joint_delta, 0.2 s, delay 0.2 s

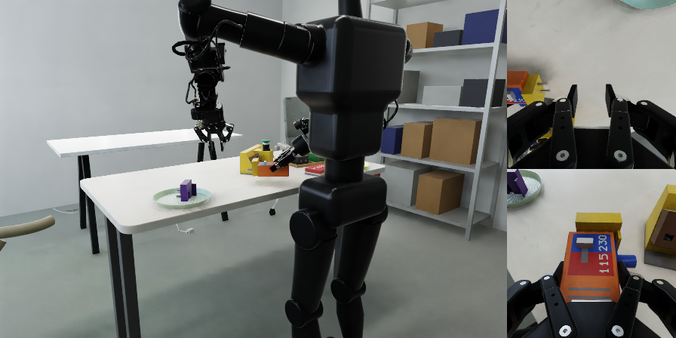R joints 32 -10 5 97 -125 15 -35, 287 56 65, 52 60 -60, 75 -66 0, 69. L joints -91 63 30 -107 -98 28 2, 342 267 155, 29 -28 -91, 66 75 -1, 37. Camera -728 878 369, 79 -57 -23, -59 -81 0

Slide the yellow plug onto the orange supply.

R460250614680551542551460 L496509501503504502504501
